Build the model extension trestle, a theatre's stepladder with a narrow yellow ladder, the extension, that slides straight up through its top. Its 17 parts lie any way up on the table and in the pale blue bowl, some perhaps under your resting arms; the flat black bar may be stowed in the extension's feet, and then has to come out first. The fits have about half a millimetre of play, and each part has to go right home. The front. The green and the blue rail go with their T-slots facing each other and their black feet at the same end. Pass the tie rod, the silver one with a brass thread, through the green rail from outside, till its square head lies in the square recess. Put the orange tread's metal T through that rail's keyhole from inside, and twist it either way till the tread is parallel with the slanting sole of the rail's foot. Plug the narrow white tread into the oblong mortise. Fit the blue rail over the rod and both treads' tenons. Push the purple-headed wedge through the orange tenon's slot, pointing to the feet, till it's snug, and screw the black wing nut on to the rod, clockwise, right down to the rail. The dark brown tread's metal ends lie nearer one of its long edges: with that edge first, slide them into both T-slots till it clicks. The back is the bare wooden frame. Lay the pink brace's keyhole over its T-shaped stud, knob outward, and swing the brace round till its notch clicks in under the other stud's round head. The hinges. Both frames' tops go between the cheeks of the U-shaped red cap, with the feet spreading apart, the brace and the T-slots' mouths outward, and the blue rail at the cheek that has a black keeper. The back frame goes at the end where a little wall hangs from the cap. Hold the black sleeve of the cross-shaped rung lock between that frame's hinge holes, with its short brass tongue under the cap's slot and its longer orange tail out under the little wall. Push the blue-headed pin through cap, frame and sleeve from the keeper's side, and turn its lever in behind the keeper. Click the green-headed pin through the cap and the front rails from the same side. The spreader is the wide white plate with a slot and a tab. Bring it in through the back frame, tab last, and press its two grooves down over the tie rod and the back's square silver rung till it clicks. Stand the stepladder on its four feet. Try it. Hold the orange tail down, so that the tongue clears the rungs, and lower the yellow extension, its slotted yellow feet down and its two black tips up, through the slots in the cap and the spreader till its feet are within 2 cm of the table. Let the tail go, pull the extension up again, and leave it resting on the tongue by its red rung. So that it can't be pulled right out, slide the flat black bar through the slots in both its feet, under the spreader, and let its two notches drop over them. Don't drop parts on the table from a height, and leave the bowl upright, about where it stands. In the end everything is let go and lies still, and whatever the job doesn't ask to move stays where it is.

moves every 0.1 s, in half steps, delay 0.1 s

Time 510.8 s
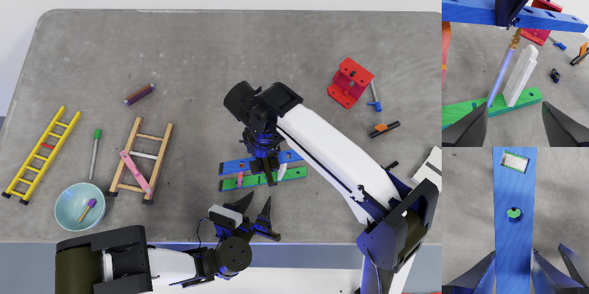C566 R517675319501600500519500402026 L522686303549524584584464460041

hold
R499498498499502502490
R499500496497502505490
hold
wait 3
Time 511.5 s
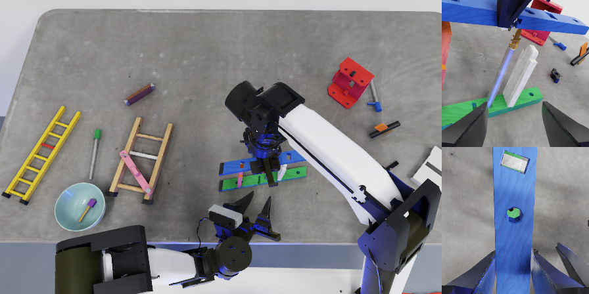C566 R517675319500600499518499402026 L522686303549524584584464460041

hold
hold
hold
R500504500
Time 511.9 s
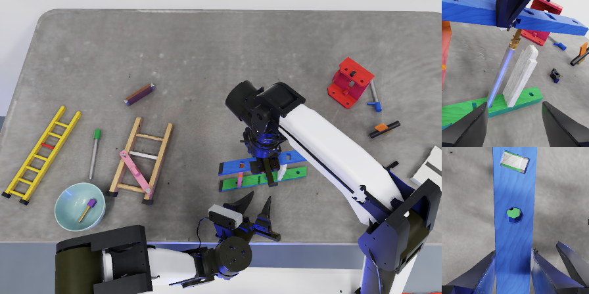C566 R517675319499600499518499402026 L522686303549524584584464460041

R500510500
R500512500
R499510502
R499508502
